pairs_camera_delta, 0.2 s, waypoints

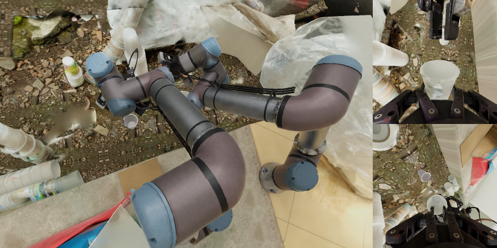R -158 -162 854, -85 40 34, -5 57 -82, 26. L -266 -114 900, -3 20 98, 35 92 -18, 63. Camera 1125, 16 -28 -95

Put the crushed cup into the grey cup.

R: position x=+0 y=-1 z=+0 rotation rx=+0.2 ry=+0.0 rz=+0.1 grip=-1 | L: position x=+8 y=+0 z=-2 rotation rx=-0.1 ry=-0.1 rz=-0.4 grip=-39
